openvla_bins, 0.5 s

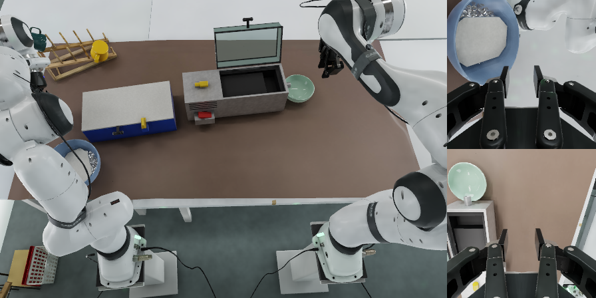R 307 -242 980, 0 46 89, 13 88 -45, 37. L -593 -93 1085, 30 94 13, 22 6 -97, 32. Camera 1163, 0 -44 -90

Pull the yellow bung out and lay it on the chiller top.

128 128 128 129 128 128 110 128 128 128 128 128 128 94
